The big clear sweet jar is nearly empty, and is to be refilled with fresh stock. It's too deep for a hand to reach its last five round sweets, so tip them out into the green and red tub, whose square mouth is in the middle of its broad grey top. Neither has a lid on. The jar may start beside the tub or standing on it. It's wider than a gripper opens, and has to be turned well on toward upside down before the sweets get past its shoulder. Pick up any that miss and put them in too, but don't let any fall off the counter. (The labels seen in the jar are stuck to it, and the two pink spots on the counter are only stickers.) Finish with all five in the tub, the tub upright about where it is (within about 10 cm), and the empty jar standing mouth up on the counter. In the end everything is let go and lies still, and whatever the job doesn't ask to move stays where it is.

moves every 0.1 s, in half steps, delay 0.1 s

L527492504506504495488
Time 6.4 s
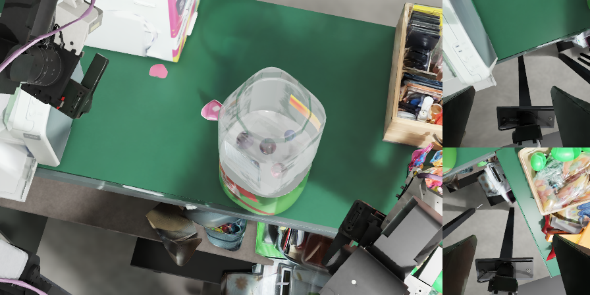C566 R554753316529586543584499446087 L439756388527587540583500444087

L554484508512510487488
L575476511518514482482
L582474507516514478488
L587474503517514476493
L562480498511508481500
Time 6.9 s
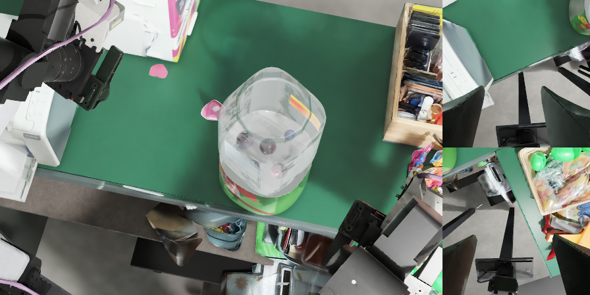C566 R554753316529586543584499446087 L453752393539579548577500437064

L562480493509508482488
L570470496511510478488
L584466497517514476493
L561476496511510481500
L562480493509510482489
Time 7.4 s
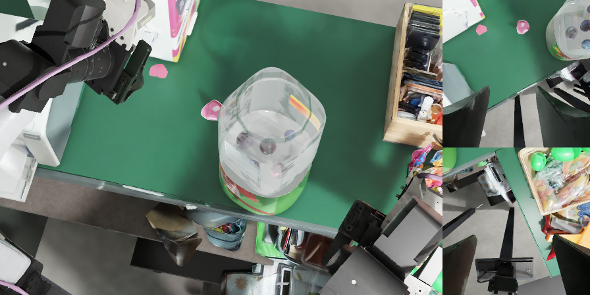C566 R554753316529586543584499446087 L467748394552568552572499430053

L571476498512512480489
L584474497514514479493
L563484495508510485500
L566490498508510485488
L575492502510510484488
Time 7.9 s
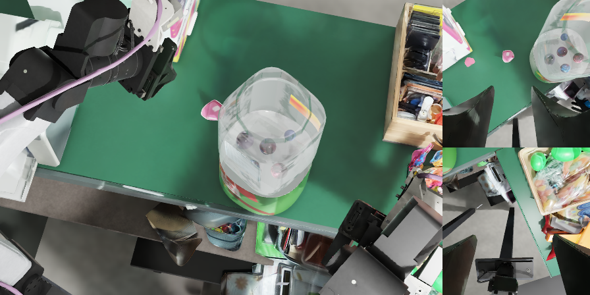C566 R554753316529586543584499446087 L481743395564555554565498424037

L586492501511514483493
L564498498508510489500
L564504498508510489500
L570502500511510486500
L572504499509510486500
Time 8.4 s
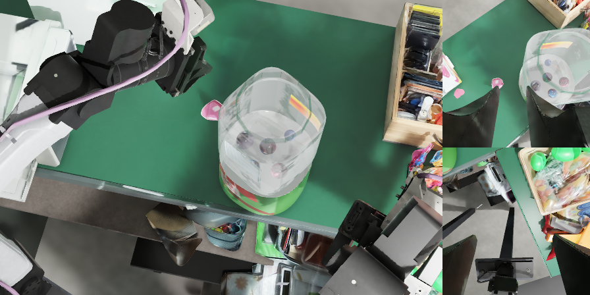C566 R554753316529586543584499446087 L497741396575541552558499418030

L560512499507508492500
L543510500504506494500
L536508500504504495500
L531506500504504495500
L530508498504504495500
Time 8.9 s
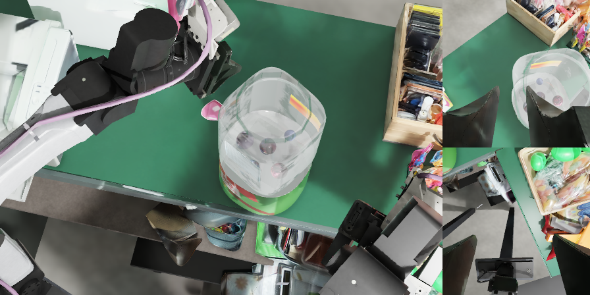C566 R554753316529586543584499446087 L506742396579535550554500416030

L526510498
L524510499501504497500
L522508500503504496500
L522506500
L523508497504504498500
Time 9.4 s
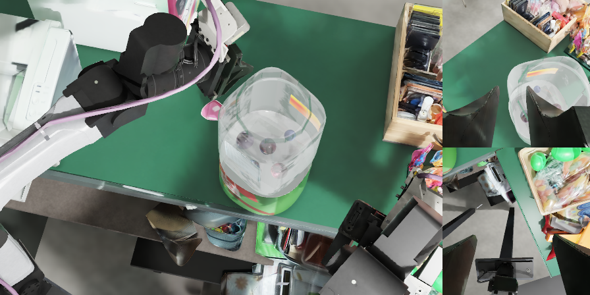C566 R554753316529586543584499446087 L510744396581532550552500415030

L521506496
L512504496
L507502496
L505502497
L505502497
L505500497
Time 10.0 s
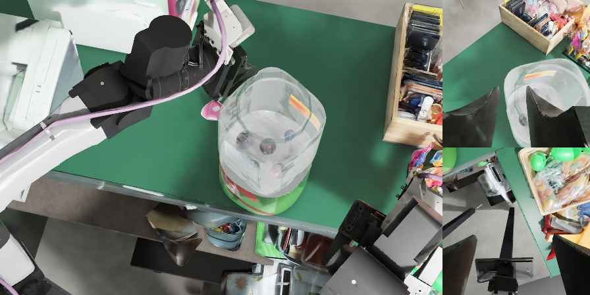C566 R554753316529586543584499446087 L512744396581531549551500414030

L505498497
L504500500
hold
hold
hold
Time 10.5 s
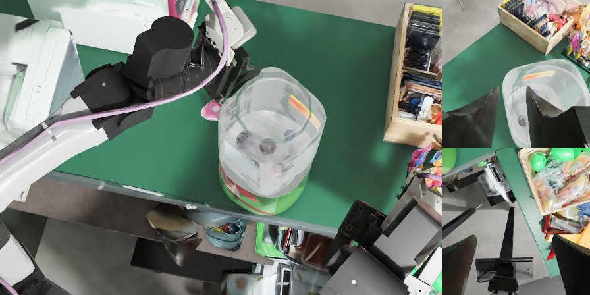C566 R554753316529586543584499446087 L513745396582531549551501414030

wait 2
L505518506
L508532512
L507540510
L505544509
L504536507498498501500
L501530506
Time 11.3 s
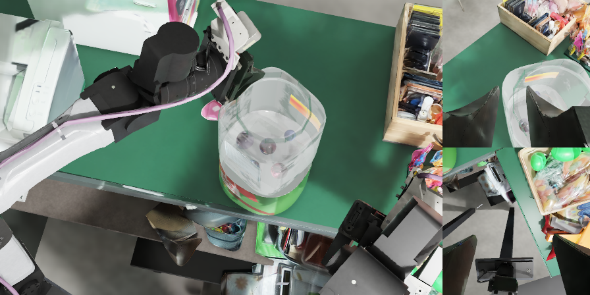C566 R554753316529586543584499446087 L515750398582529549551501414030

L501528506
L500524504
L498516505
L498518505
L500518504
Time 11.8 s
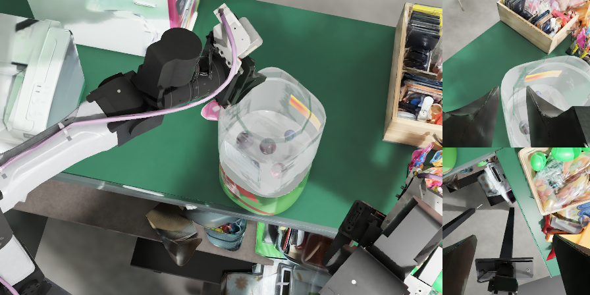C566 R554753316529586543584499446087 L516754398582529549551501414030

L500522504
L500520504
L499514503
L497508504
L496504502
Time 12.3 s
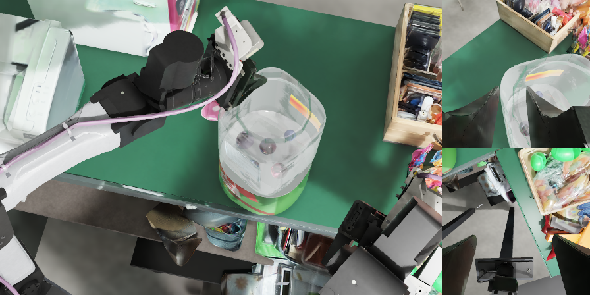C566 R554753316529586543584499446087 L516756398582530549551501414030

L496504502
L496504502
L496504502
hold
hold
hold
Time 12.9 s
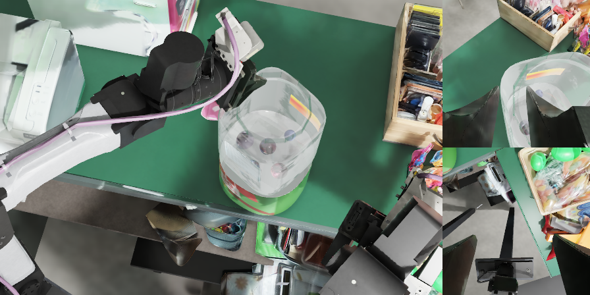C566 R554753316529586543584499446087 L516757398582531549551501414030

L498496501
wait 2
L500498500500500500469
L500498500500500500469
L500496500500500500487
hold
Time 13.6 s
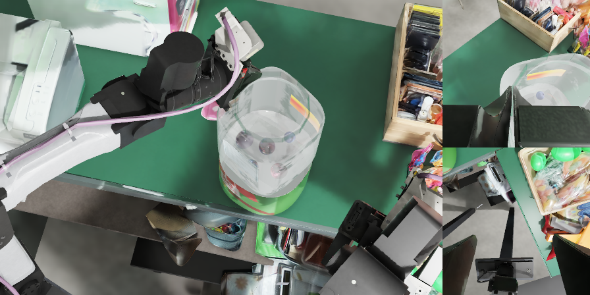C566 R554753316529586543584499446087 L516757398582530549551501414002

hold
hold
hold
hold
hold
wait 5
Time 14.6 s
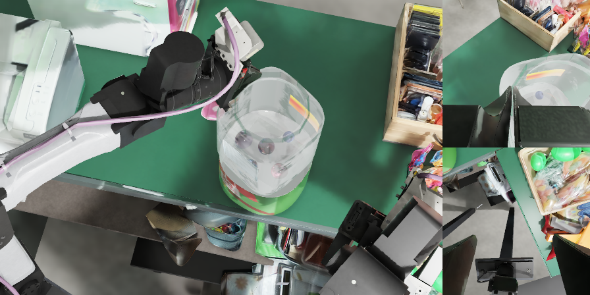C566 R554753316529586543584499446087 L516757398582531549551501414002

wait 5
L501472502504500494499
L501448502507500487499
L497400499519498484499
L493354495530498480499
L488330495545496482499
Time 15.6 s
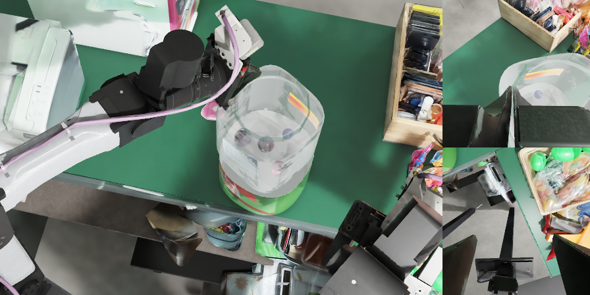C566 R554753316529586543584499446087 L515752399581528551552503415002

L483328489554496488499
L478362484558496499499
L475382486559494506499
L474402489562494511499
L475412490563492513499
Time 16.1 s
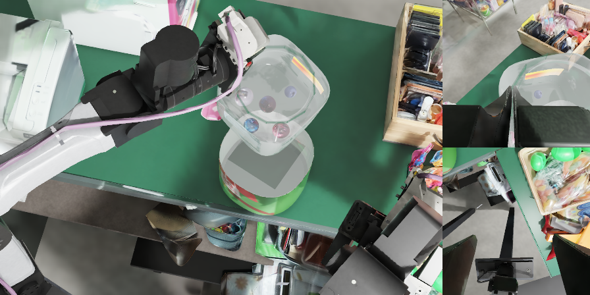C566 R554753316529586543584499446087 L516737399580518558551530419002

L475422490564492515499
L474440489561492518499
L475470490557490523499
L479496490553490529499
L485518492551488534499
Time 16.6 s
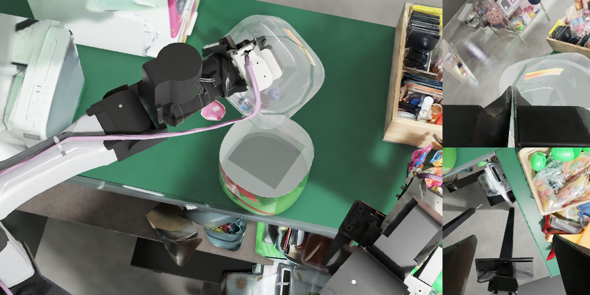C566 R554753316529586543584499446087 L516733398577508564547561436001

L486524491551488534499
L487530488550488537499
L490540489549488538499
L492548488546488542499
L496554488545488544499
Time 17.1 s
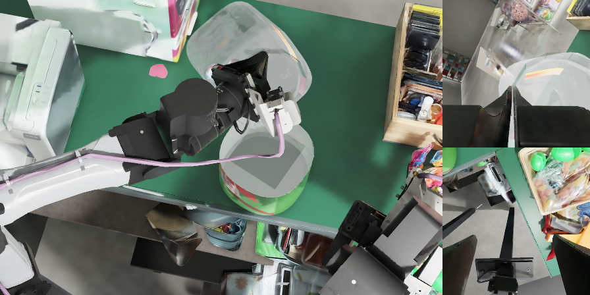C566 R554753316529586543584499446087 L518743396572506569534584458002

L496542493533492535499
L499546494530492536499
L498540492528492533499
L501536488527494531499
L500530491522496525499
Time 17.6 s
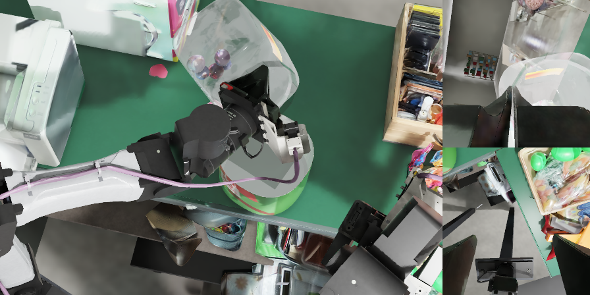C566 R554753316529586543584499446087 L519751395568508573518595473001

L498526492521496523499
L498520492520496521499
L499522489518496522499
L500522491518496522499
L498518492516498519499
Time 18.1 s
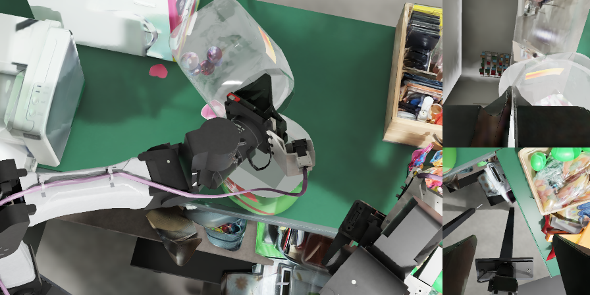C566 R554753316529586543584499446087 L520755394566509575508598481001

L498518492516498519499
L499518489514498520499
L499518489514498520499
L498514492513498516499
L495510494510500511499
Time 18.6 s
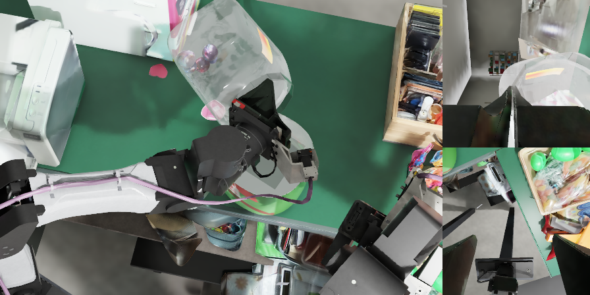C566 R554753316529586543584499446087 L521757393564510576501599486001

L495508496509500509499
L495506494508500507499
L495504494506500508499
L495506496505500506499
L496500497
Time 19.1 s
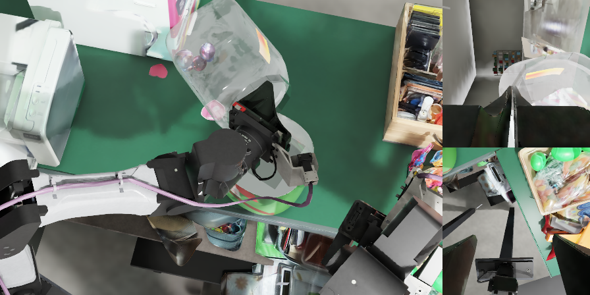C566 R554753316529586543584499446087 L521758392564510576498599488001

hold
L499496498
L499494498
L499494498
L497494499
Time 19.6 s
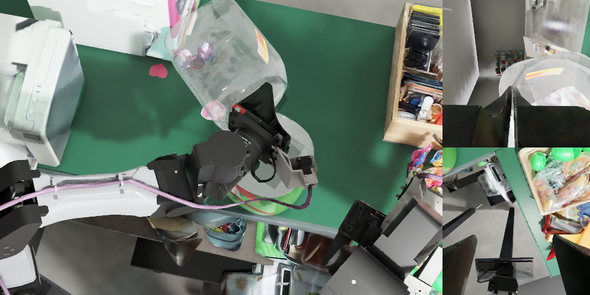C566 R554753316529586543584499446087 L520759392564510576497599490002

L498494501
L498496501
L500496500
L500496500
L498496501
hold
L503502496504498507499
L508506494507498514499
L517514489516496528499
L527526486522494538499
L533538485525494548499
L537538488525492553499
L536528491525492553499
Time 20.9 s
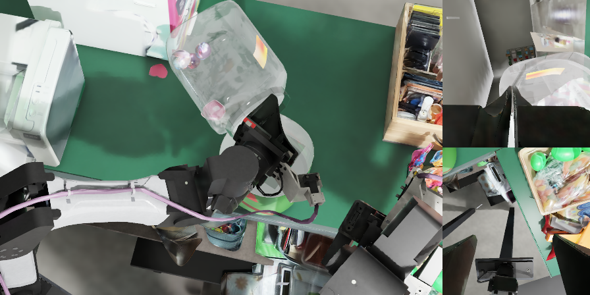C566 R554753316529586543584499446087 L524766388560516578474597500002

L534518492526492550499
L534520492526492550499
L532526493525490553499
L533532494520490553499
L529532496518490553499
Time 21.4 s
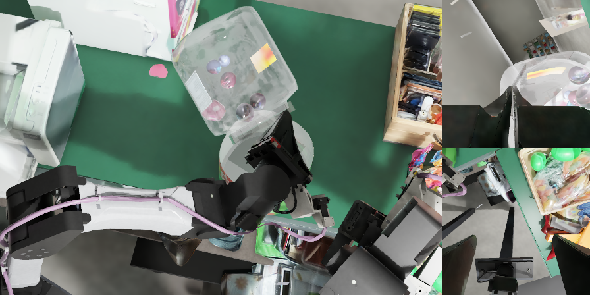C566 R554753316529586543584499446087 L530774385552525582443581512002

L527528500515488551499
L523524502512488550499
L521520502512486546499
L521520501514484545499
L517520503517480543499
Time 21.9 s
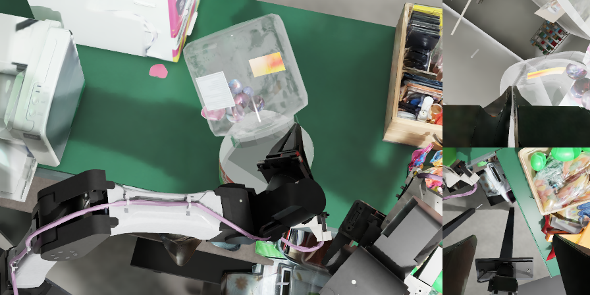C566 R554753316529586543584499446087 L534782383538538585417554513002

L514522502524476542499
L509516504532470535499
L504512507537466533499
L498502505542464530499
L496494505546462528499
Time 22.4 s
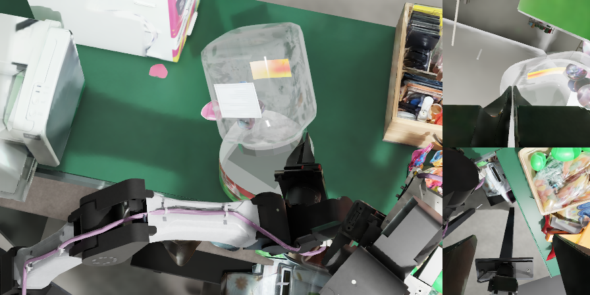C566 R554753316529586543584499446087 L538789383517534592404528508002

L496486502549462526499
L497480499551464525499
L498482496542472521499
L500484496534480518499
L504486494526484516499
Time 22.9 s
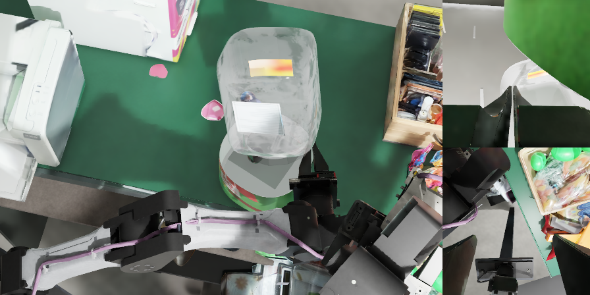C566 R554753316529586543584499446087 L540790384499515599400509498002

L504488494520488512499
L501496493515490508499
L499500494514492502499
L497500495512494496499
L497500495512494496499
